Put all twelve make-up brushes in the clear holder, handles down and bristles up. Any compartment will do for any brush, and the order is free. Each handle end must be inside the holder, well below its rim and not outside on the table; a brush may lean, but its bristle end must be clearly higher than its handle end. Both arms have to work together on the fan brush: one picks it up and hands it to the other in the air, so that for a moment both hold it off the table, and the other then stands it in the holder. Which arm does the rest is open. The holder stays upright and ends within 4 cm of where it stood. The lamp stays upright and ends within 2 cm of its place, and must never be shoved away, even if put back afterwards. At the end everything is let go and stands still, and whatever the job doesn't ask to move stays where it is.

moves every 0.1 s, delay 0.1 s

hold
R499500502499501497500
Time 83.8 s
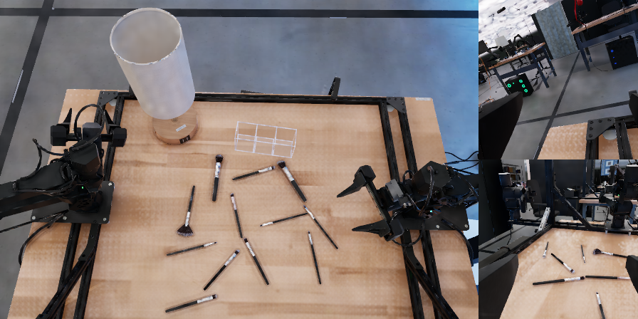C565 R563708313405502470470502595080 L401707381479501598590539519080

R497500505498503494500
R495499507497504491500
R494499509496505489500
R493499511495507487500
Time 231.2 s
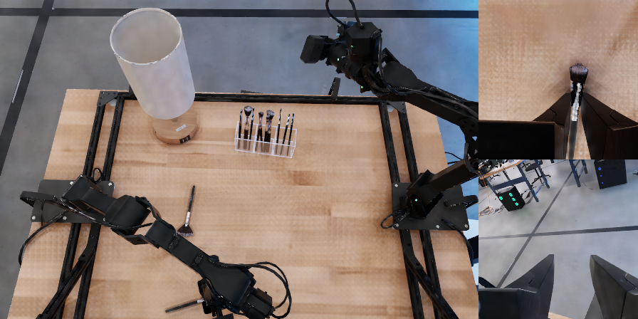C565 R549682422455533583587538532025 L480755267468594491528500404008

L499495500
L500489501
L500486501
L500485500
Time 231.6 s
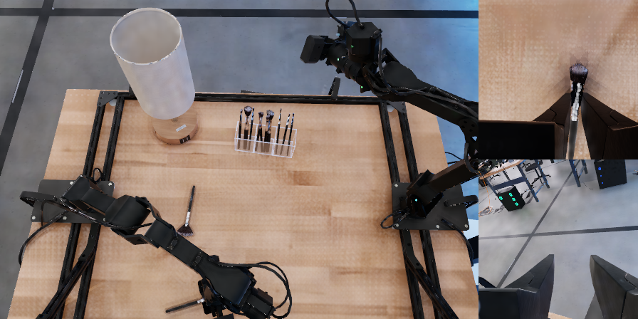C565 R549682422455533583587538532025 L480752267468594491527500404008

L500484500
L500484500
L500490500
L500496500
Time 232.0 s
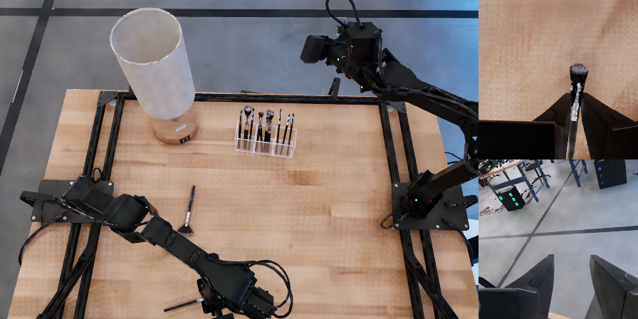C565 R549682422455533583587538532025 L480747267468594491527500404008

hold
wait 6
L505499504500499498493
L517499516502497494493
L534497533504495487493
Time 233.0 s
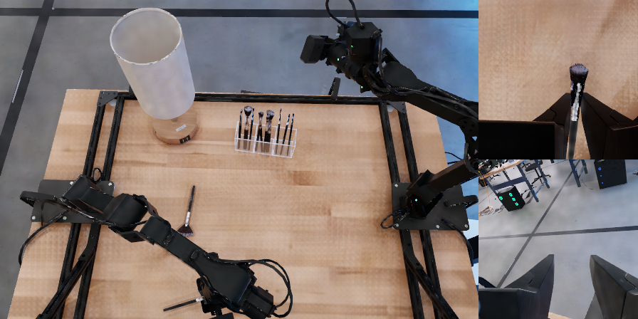C565 R549682422455533583587538532025 L482747269471595491529500404008

L550493551506492480493
L559487568509489474493
L562480585512486471493
L559471602516482470493
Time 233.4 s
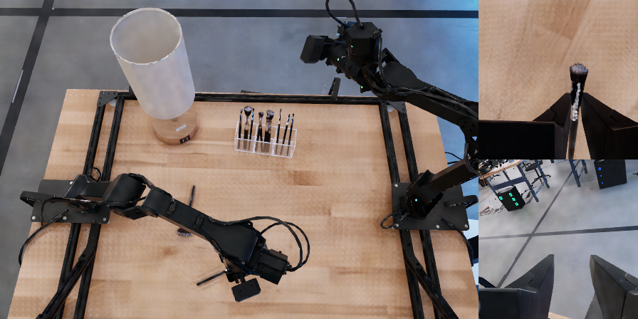C565 R549682422455533583587538532025 L501743290499600498539499408008

L551462615519479469493
L536455623521476470493
L518450625523474472493
L501446621523472475493
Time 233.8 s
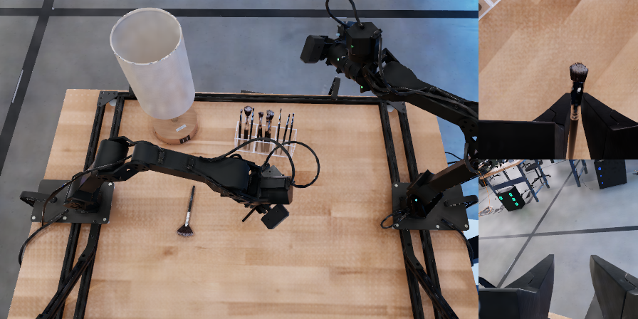C565 R549682422455533583587538532025 L520725343539585535568499426007

L485447610522473479493
L474452595520474483493
L469458576517478486493
L472469554512483490493
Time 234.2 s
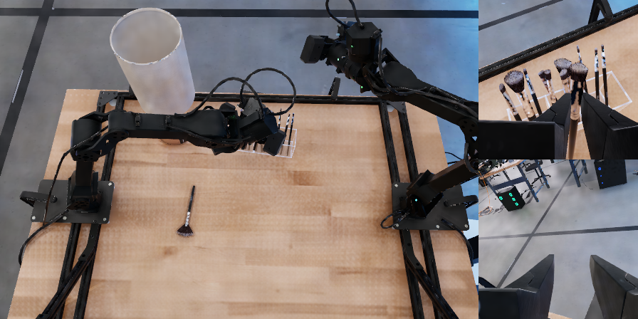C565 R549682422455533583587538532025 L513706382540559570588496453007

L482481531507490494493
L493493511503496498493
L498499502
hold
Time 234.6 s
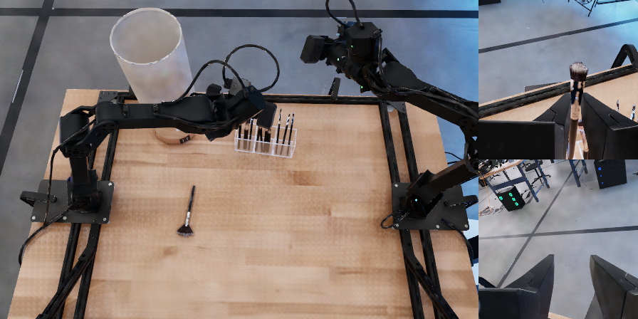C565 R549682422455533583587538532025 L509701389536553577592494461007

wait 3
L500506499
L501510500
L501513500
L501512500
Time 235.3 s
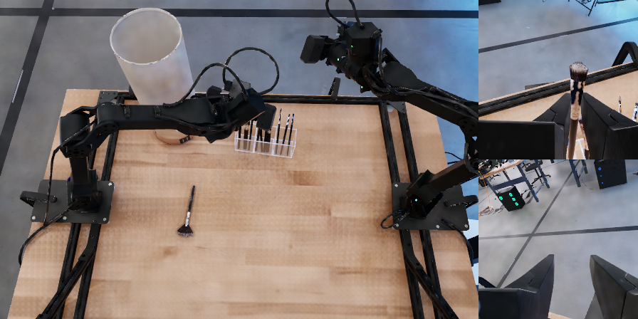C565 R549682422455533583587538532025 L509704389536553577592494461007

L501513498
L501513497
L501513497
L501512497
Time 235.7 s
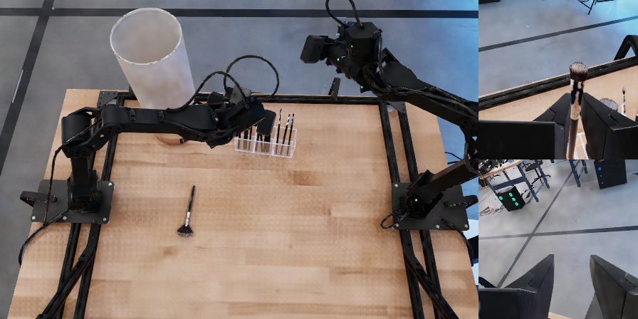C565 R549682422455533583587538532025 L509709388536553577592494460007

L501512496
L502513497
L501512497
L501512497
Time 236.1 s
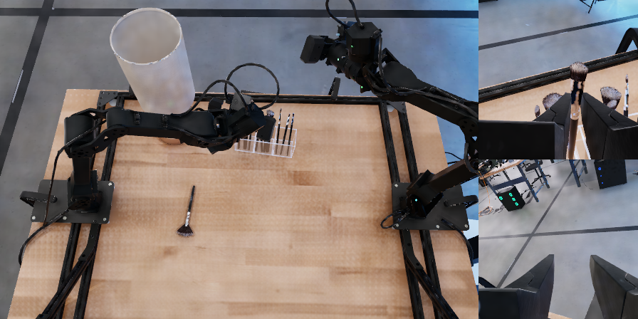C565 R549682422455533583587538532025 L509714387536553577592495460007

L500513497
L500513497
L500513497
L500512497
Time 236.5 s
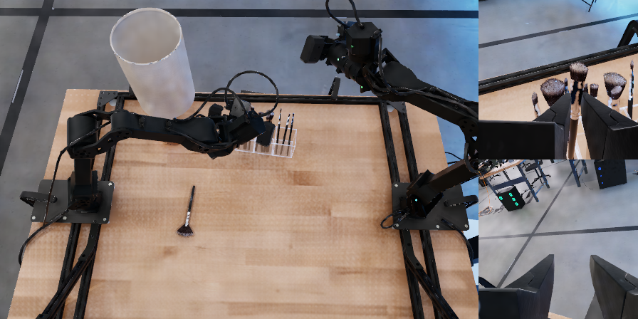C565 R549682422455533583587538532025 L509719386536553577592495460007

L500508499
L500506499
L501506498
L500505499500500500514
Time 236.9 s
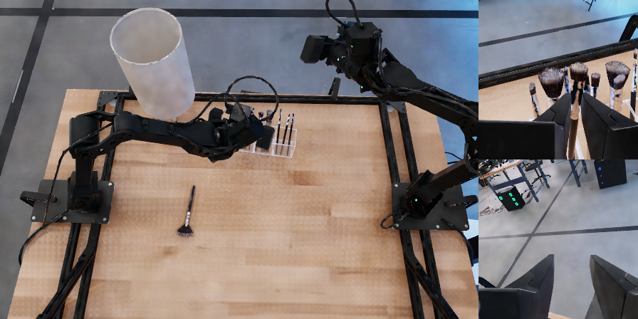C565 R549682422455533583587538532025 L509722385536553577592495460007

L500502500500500500515
L500500500500500500512
hold
hold
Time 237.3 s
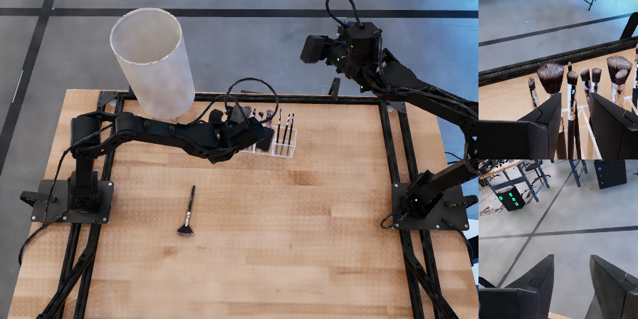C565 R549682422455533583587538532025 L509723385536553577592495460021

hold
hold
L499495497
L497492494
L497489492
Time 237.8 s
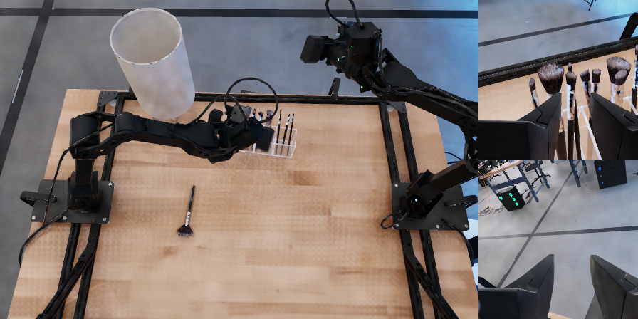C565 R549682422455533583587538532025 L509721384536553577592495460021

L497488492
L497488492
L496489492
L498494495
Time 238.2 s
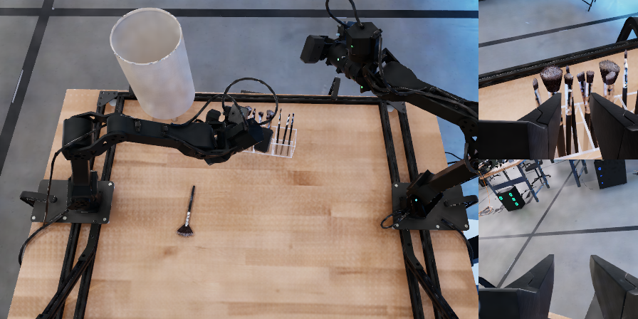C565 R549682422455533583587538532025 L507717381536553577592495460021

L499497498
hold
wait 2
L500501499500501502500
L499504497500504506500
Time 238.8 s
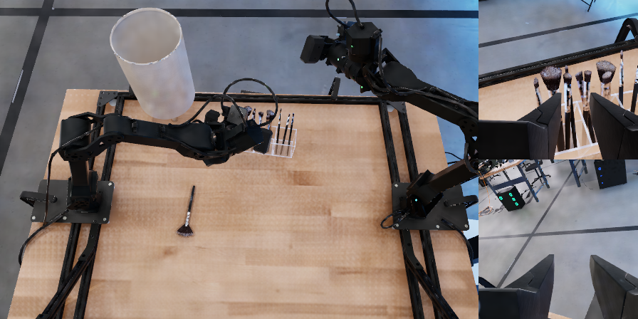C565 R549682422455533583587538532025 L507716380536553577592495460021

L498506494501506509500
L497508493501509511500
L496509491502510513500
L496511489502512516500
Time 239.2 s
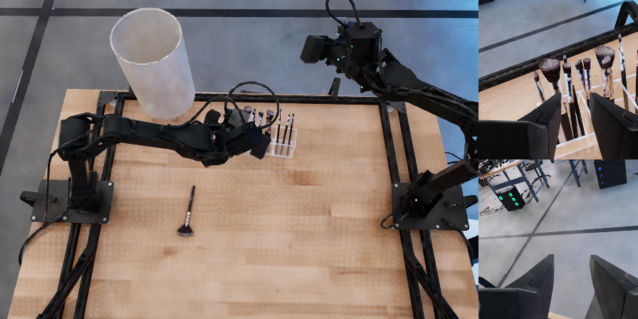C565 R549682422455533583587538532025 L506718378537557574586508450021

L495512488503514518500
L494513487503516519500
L493514486503518520500
L492514485503520521500
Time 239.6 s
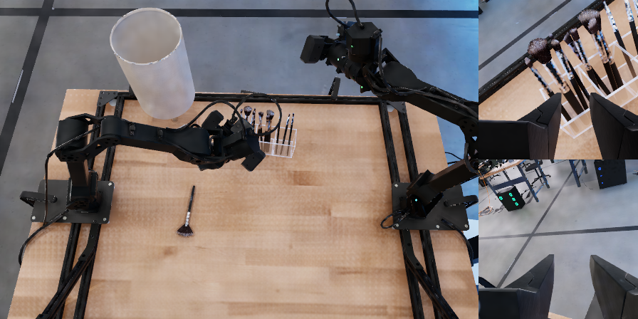C565 R549682422455533583587538532025 L504722373537562569572528436021

L490515484503521523500
L489515483503522523500
L488516482503523524500
L487516482503525524500
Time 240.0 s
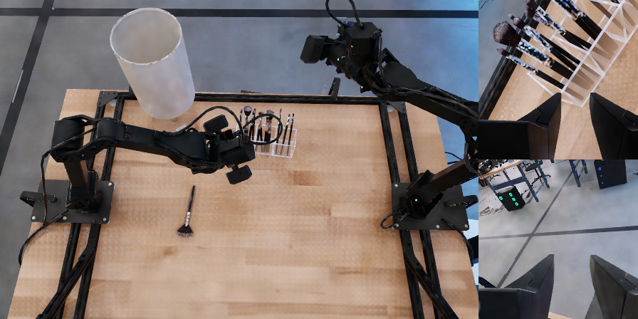C565 R549682422455533583587538532025 L500728367536571560538548421021

L486515481503526523500
L485516481503527523500
L484516481502528523500
L483515481502528523500
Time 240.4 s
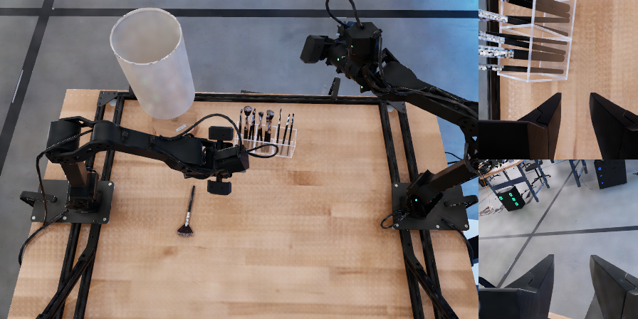C565 R549682422455533583587538532025 L494735358531581549485555418021

L482514481502528522500
L481514482501529521500
L481512482500529520500
L481512482500528519500
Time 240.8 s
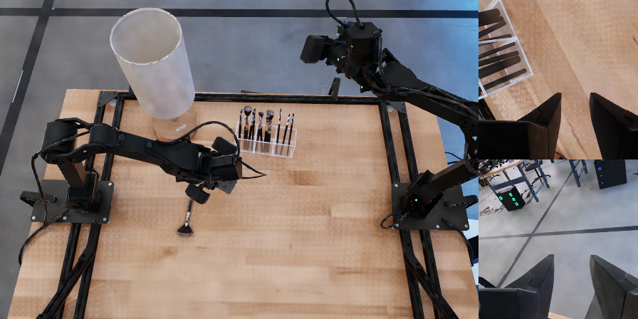C565 R549682422455533583587538532025 L486740351524589539439545434021

L481511482500528517500
L481510483499528516500
L481509485498526515500
L482509486498525514500
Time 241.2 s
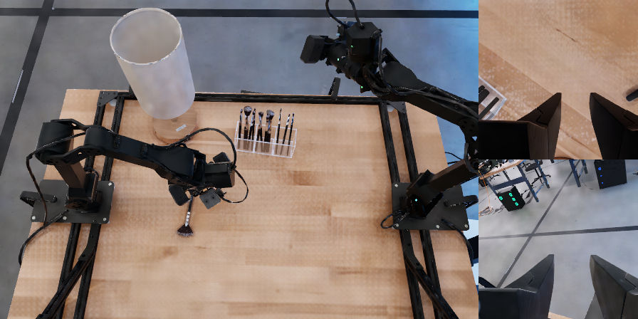C565 R549682422455533583587538532025 L479743345516594530411527463021

L482508487498523513500
L483507487498522512500
L484505489498520511500
L486505490498518509500
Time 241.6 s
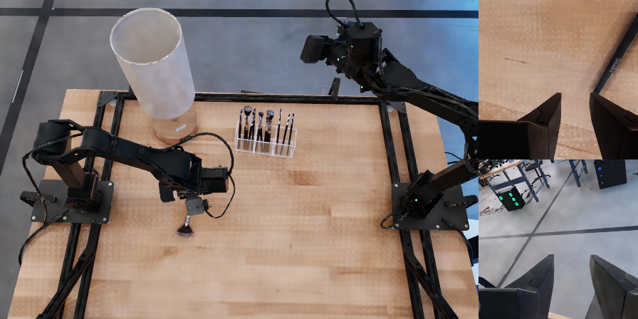C565 R549682422455533583587538532025 L473745340510597523402513488021

L487504491498516508500
L490503493498513506500
L492502494498510505500
L494502496498507503500
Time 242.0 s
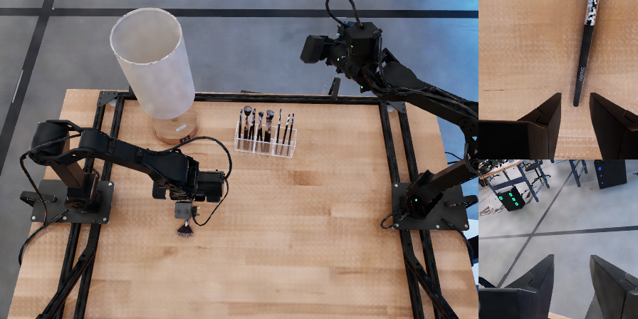C565 R549682422455533583587538532025 L468747337504598519400503508021

L496501498499504502500
L498501499
hold
hold
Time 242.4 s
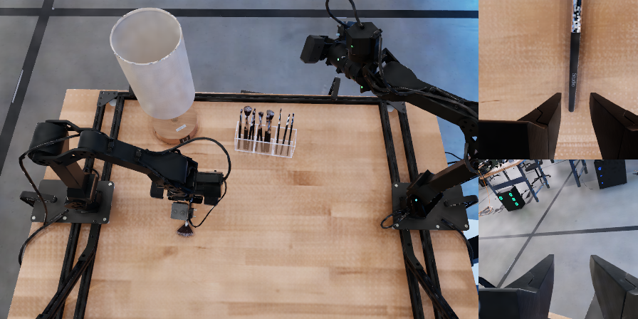C565 R549682422455533583587538532025 L467747337503598518401500513021

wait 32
L500504499
L500509497
L500512498
L500512498
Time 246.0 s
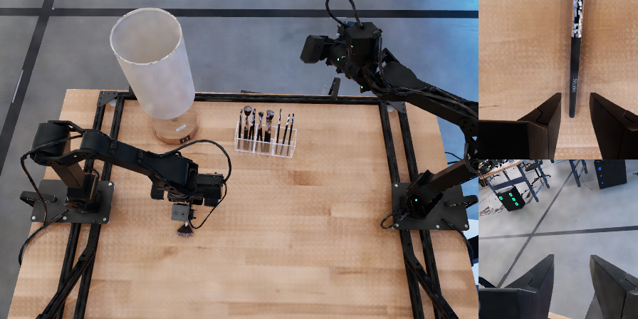C565 R549682422455533583587538532025 L467750336503598518401500513021

L500512499
L500512500
L500507500
L500505500
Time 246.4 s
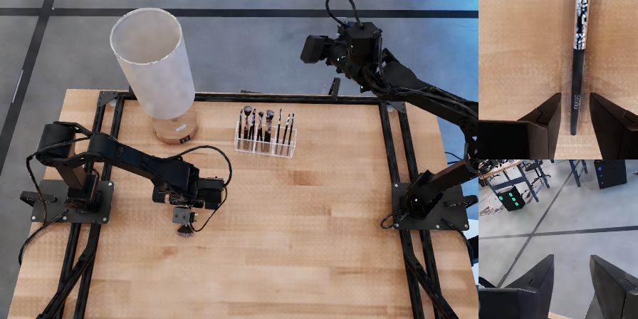C565 R549682422455533583587538532025 L467754336503598518401501513021

L500505500
L500504500500501500479
L499502500500501500479
L499501500500500500489
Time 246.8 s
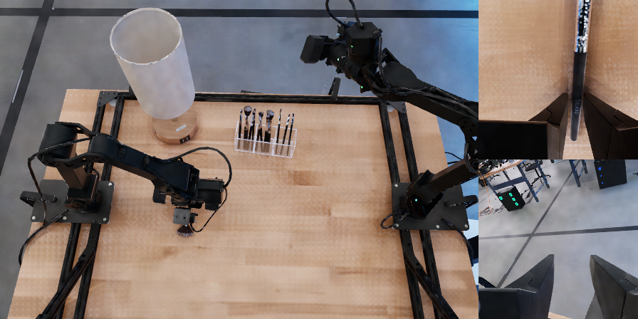C565 R549682422455533583587538532025 L467755336503598518401501513006

L499501500500500501494
L499501500500500501494
L500501500500500500494
L499495500
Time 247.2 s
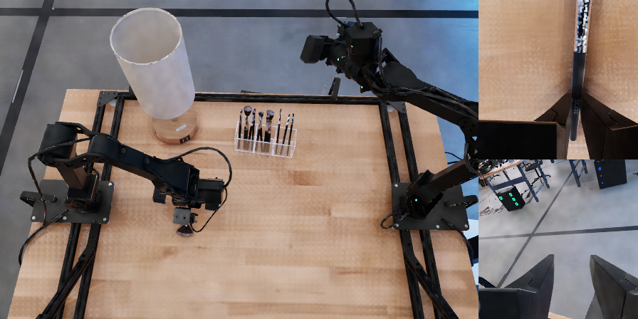C565 R549682422455533583587538532025 L467755336503598518401501513006

L498490500
L499486500
L500486500
L500486500
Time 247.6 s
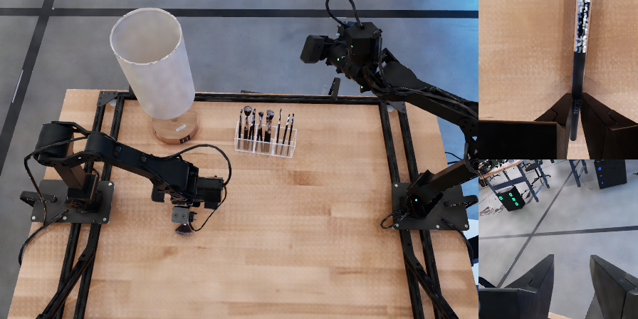C565 R549682422455533583587538532025 L467751336503598518401500513006

L500485500
L500491500
L500497500
hold
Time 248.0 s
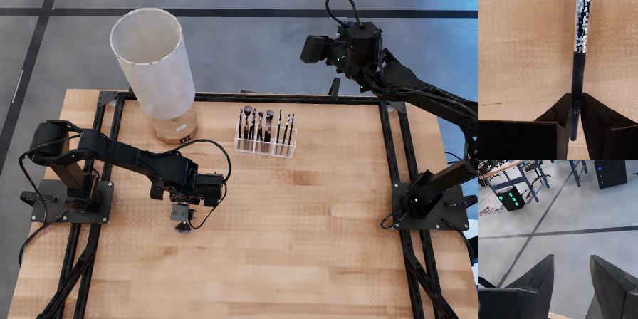C565 R549682422455533583587538532025 L467747336503598518401500513006

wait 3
L501500500
L504500500500497497494
L509500500500494494494
L514500500500491490495
L517500499500488487495
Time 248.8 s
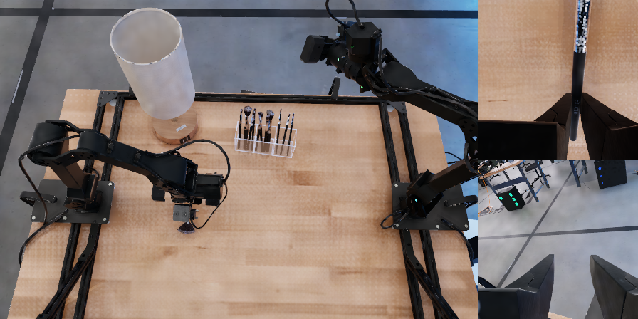C565 R549682422455533583587538532025 L469747335507598518401506508006

L520499499499486484494
L523497499498483482495
L525495498497482480494
L527492497495480478494
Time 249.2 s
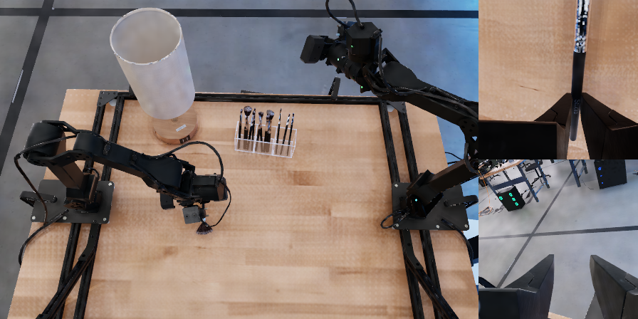C565 R549682422455533583587538532025 L478747335525595519405528488006

L528489497493479475495
L527486497490479474495
L526483497488478473495
L526479496486479473495
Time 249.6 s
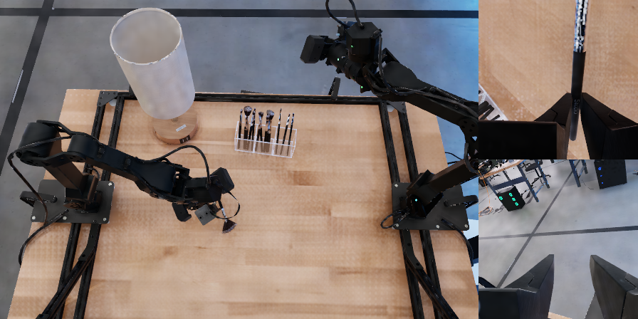C565 R549682422455533583587538532025 L488742333550584521427554458006

L524477495484479472494
L521474495482480472495
L518472496480482472494
L515471496479484473495
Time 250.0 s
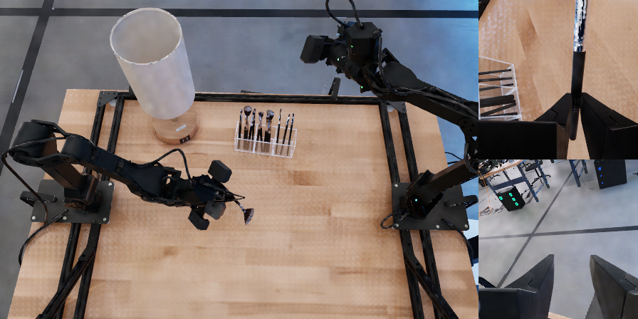C565 R549682422455533583587538532025 L499732331575562522472560425006

L511471496478486474494
L509470497478487475495
L506471497478489476495
L503471497479491478495
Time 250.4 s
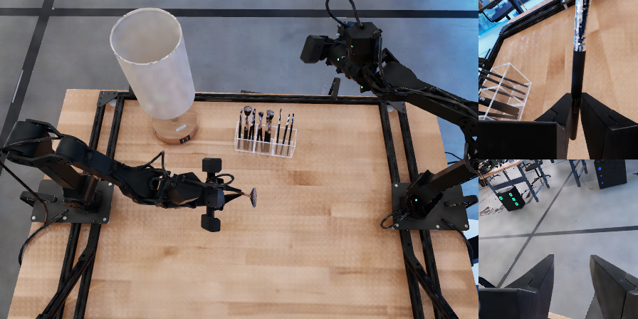C565 R549682422455533583587538532025 L503722330588543522502542409006

L501474498480493480495
L500477499482494482495
L499481499485495485495
L498484499488496488495
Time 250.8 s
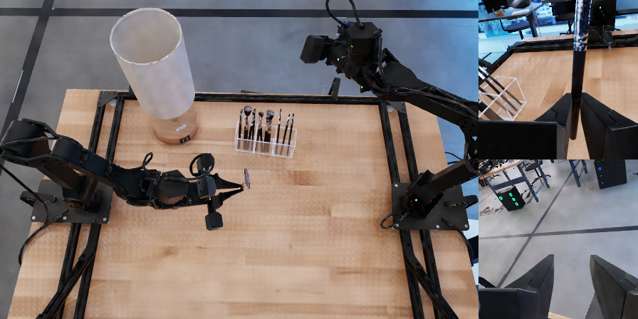C565 R549682422455533583587538532025 L503712329594524523520514403006

L498488499491498491495
L499493500494499495494
L499497500
hold
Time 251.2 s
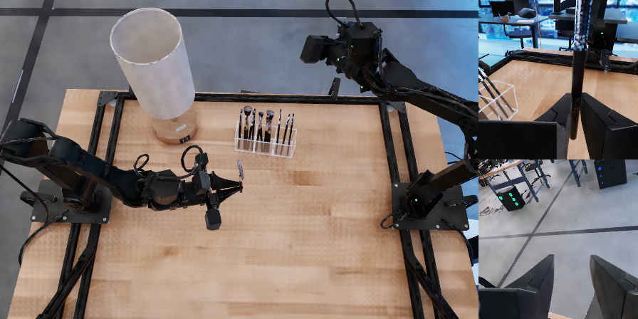C565 R549682422455533583587538532025 L503708329596517523524500403006

hold
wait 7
R491502492501495498500
R467505471502483495500
R441509439505466491500
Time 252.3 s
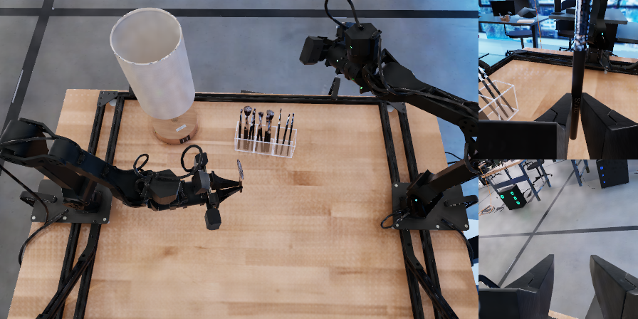C565 R544683418449534579585535540025 L503708329596517523524500403006

R426511408509452489500
R425513381512444489500
R438512364515440491500
R459511360516441495500
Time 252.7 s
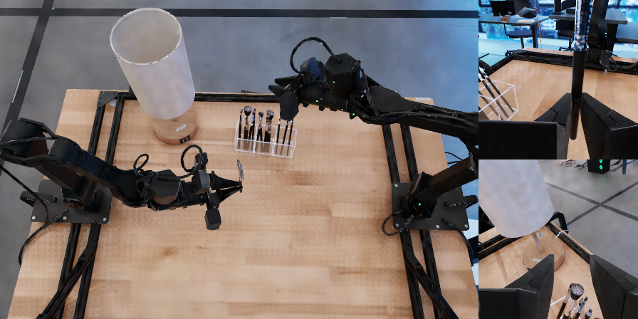C565 R515687374412536530537516592025 L503708329596517523524500403006

R480509372515447499500
R495506397512458502500
R501503436507474502500
R502501475503490501500
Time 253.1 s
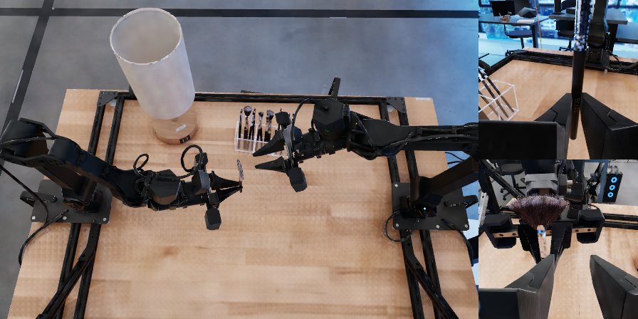C565 R510690332408534479478499597025 L503708329596517523524500403006

R501500496
hold
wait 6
R496501499500500500505
R492503498500500500505
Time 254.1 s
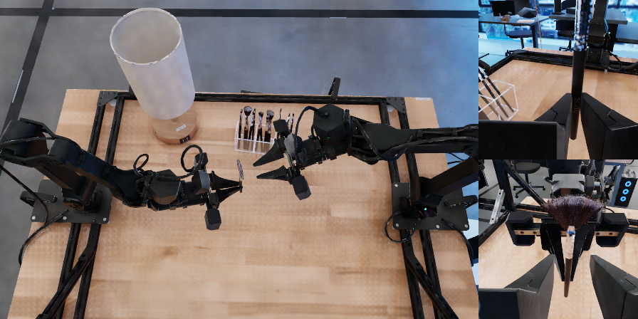C565 R510690331409535478477499597027 L503708329596517523524500403006

R491502498
R492502498
R492502499
R493502498
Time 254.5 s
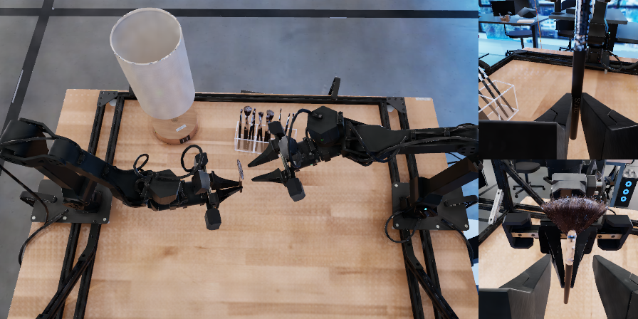C565 R506691330409535478477499597029 L503708329596517523524500403006

R494501498
R494501498
R494501499
R495502499
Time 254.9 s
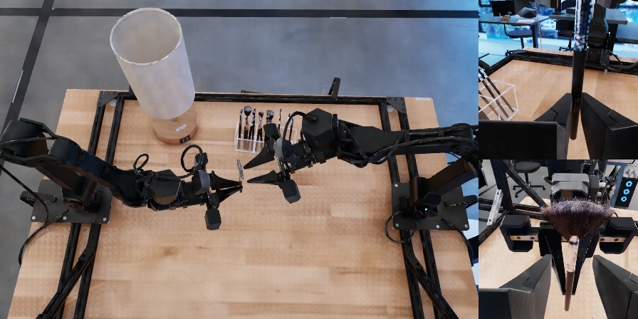C565 R504692329409535478476499597029 L503708329596517523524500403006

R495501499
R495501499
R496501499
R496501498
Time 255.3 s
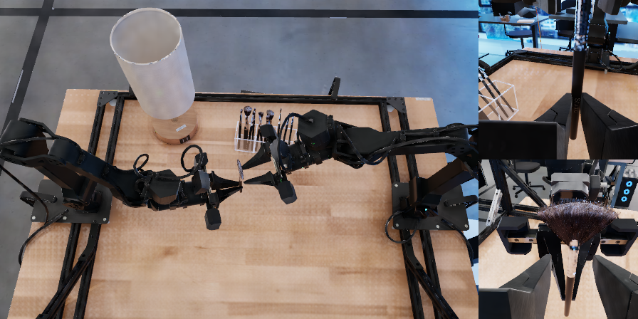C565 R503692329409535478476499597029 L503708329596517523524500403006

R496501499
R495501499
R495502499
R495501499
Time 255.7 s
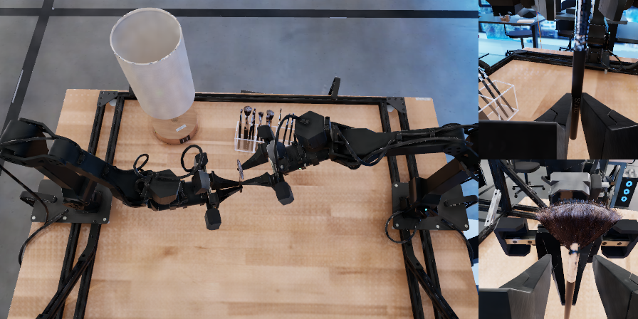C565 R501693328409535478476499597029 L503708329596517523524500403006

R496501500
R497501499500500500471
R499501500500500500471
R500500499500500500483
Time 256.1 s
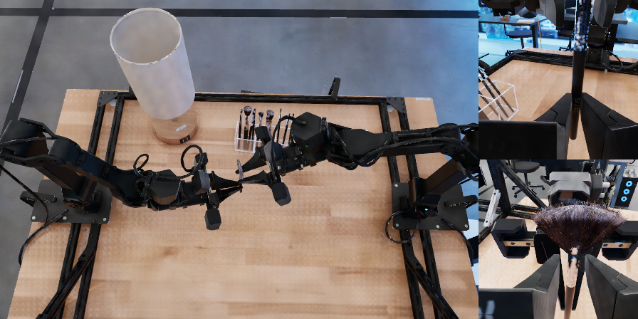C565 R500693328409535478477499597007 L503708329596517523524500403006

R500500499500500500494
R500500500500500500494
R500500500500500500494
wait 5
L500500500500500500521
L500501501500500500521
L500500500500500500516
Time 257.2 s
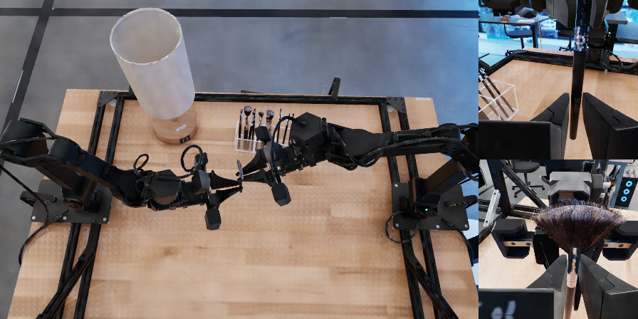C565 R500693328409535478477499597007 L503707329596516523524500403024

hold
hold
hold
hold
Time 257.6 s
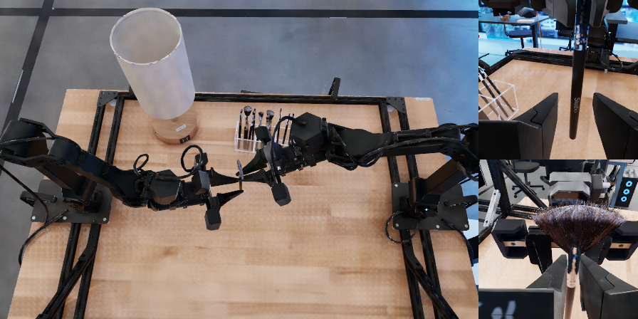C565 R500693328409535478477499597007 L503708329596517523524500403026

L497497500
L494494499
L493494499
R504496501 L492494498
R507492502 L490493498
